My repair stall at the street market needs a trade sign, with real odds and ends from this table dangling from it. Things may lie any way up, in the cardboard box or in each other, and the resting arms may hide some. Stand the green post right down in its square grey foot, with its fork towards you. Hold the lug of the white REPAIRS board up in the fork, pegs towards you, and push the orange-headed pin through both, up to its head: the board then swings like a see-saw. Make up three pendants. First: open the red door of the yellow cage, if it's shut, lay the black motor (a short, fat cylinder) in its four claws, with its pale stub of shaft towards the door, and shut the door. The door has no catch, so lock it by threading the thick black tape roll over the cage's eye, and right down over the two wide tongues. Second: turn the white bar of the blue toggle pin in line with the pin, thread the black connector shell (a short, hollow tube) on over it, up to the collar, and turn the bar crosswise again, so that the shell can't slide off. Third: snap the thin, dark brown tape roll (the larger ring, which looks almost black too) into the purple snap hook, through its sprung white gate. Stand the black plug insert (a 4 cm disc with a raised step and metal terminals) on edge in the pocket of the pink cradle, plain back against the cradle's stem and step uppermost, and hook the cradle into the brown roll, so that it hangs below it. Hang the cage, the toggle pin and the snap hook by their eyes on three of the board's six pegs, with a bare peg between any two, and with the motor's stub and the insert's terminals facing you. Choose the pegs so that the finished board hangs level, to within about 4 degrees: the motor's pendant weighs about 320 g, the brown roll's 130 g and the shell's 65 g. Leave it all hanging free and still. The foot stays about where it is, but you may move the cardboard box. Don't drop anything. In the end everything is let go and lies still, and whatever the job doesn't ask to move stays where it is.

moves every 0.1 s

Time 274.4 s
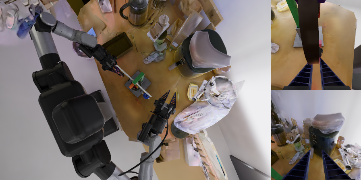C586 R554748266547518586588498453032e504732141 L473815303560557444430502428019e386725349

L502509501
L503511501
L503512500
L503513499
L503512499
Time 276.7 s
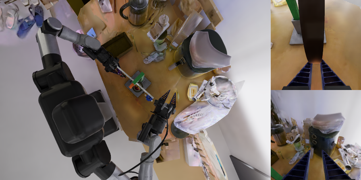C586 R554748266547518586588498453032e504732141 L476826302560557444430502428028e389736348

L500500500500500500517
hold
hold
hold
hold
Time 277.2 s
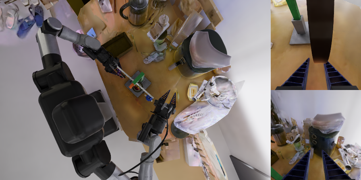C586 R554748266547518586588498453032e504732141 L476826302560557444430502428038e389735348

L499500500
L498499501
L494494505
L490489510
L483481516499500499500
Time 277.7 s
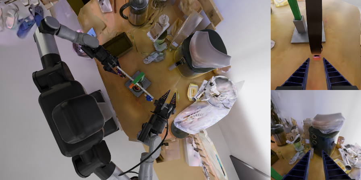C586 R554748266547518586588498453032e504732141 L473823305560556443430502428038e386732348

L477473519497500498500
L473469519494498496500
L471467516491496494500
L467471514489495491500
L466474514488494489500
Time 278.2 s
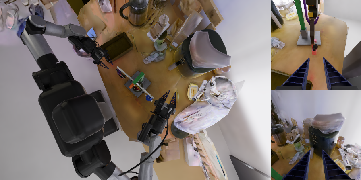C586 R554748266547518586588498453032e504732141 L459806312568539438433499426038e373724344

L466481512489492490500
L467484510490492490500
L475489507493494492500
L475491508495494492500
L474490507495493491500
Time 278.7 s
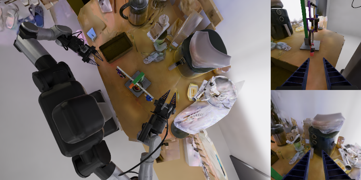C586 R554748266547518586588498453032e504732141 L444798316580516442442499419038e363727336

L475493506495493493500
L485495505497496496500
L488497505499497496500
L488496504499497495500
L487497503498497495500
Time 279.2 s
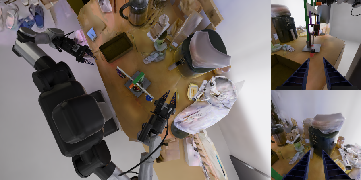C586 R554748266547518586588498453032e504732141 L436795317585505447447500415038e358730331

L490498503499497496500
L492499502500498497500
L493498502499498498500
L496499501
L496500501500499499500
